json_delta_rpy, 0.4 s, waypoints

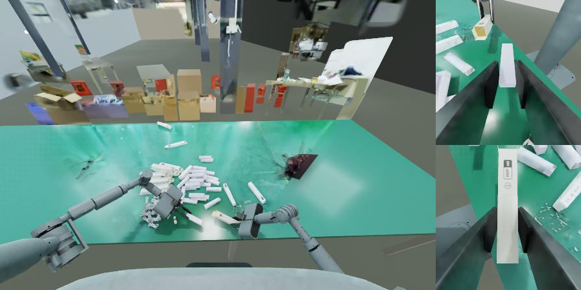R 375 -83 62, 24 52 -82, 91 -41 0, 28. L 412 174 71, -35 -77 -53, -91 41 -1, 23. Base. Camera 71 1 880, 76 0 -65, 0 -100 -1

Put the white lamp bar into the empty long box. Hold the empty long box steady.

{"right": {"position": {"x": 8.0, "y": -4.0, "z": 2.0}, "rotation": {"roll": 0.8, "pitch": 0.2, "yaw": 4.1}, "grip": 0.30}, "left": {"position": {"x": 0.0, "y": 0.0, "z": 8.0}, "rotation": {"roll": 0.9, "pitch": -0.3, "yaw": 0.0}, "grip": 0.24}}
